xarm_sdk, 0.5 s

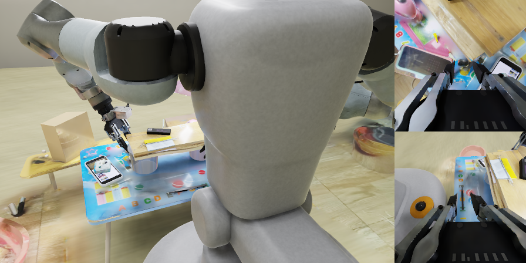R 279 -4 128, 0 76 -65, 100 -1 0, 29. L 519 185 47, -30 -38 -87, -79 62 0, 41. Camera -473 299 663, 81 -30 -49, -35 -94 0
right.set_servo_cartesian([279.1, -4.3, 128.3, -179.7, -49.5, 89.4])
right.set_gripper_position(267)
left.set_servo_cartesian([518.6, 184.7, 47.1, 179.7, -29.0, -128.0])
left.set_gripper_position(375)

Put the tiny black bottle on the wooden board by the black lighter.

right.set_servo_cartesian([279.0, -4.3, 128.1, -179.7, -49.5, 89.5])
right.set_gripper_position(278)
left.set_servo_cartesian([518.9, 184.1, 38.0, 180.1, -28.5, -128.4])
left.set_gripper_position(381)
